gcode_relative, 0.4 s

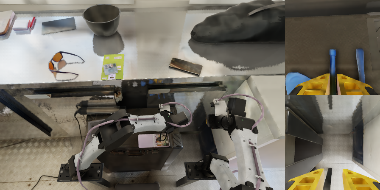R 214 -343 131, 50 2 -86, 4 -100 0, 21. L 270 -108 13, 59 2 -81, 1 -100 -2, 7. Camera -126 15 859, 56 -1 -83, -1 -100 1

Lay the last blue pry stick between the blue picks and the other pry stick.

T1 G91 G1 X0.0 Y0.0 Z0.0 A0.0 B0.0 C0.0 S20.4
T2 G91 G1 X-0.8 Y0.3 Z-0.9 A0.1 B-0.1 C-0.5 S21.7
